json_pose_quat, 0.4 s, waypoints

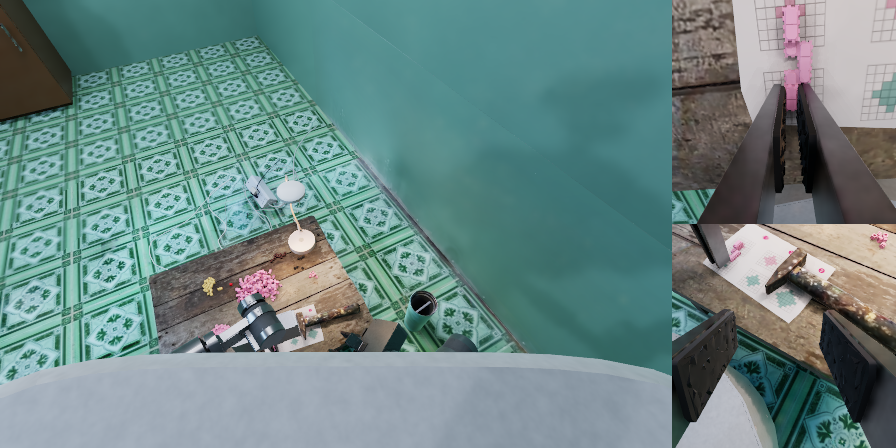R 310 -2 119, 40 58 -71, 83 -56 0, 47. L 327 189 20, -1 1 -100, 33 -94 -1, 6. Base. Camera 63 3 984, 60 1 -80, 0 -100 -1
{"right": {"position": [0.310, -0.002, 0.119], "rotation": [0.179, -0.817, -0.432, -0.337], "gripper": 0.047}, "left": {"position": [0.327, 0.189, 0.020], "rotation": [0.003, -0.985, -0.170, 0.003], "gripper": 0.006}, "base": [0.000, 0.000, 0.000]}

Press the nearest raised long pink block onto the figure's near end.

{"right": {"rotation": [0.179, -0.820, -0.428, -0.335]}, "left": {"position": [0.328, 0.189, 0.021], "rotation": [0.003, -0.986, -0.165, 0.003], "gripper": 0.021}}
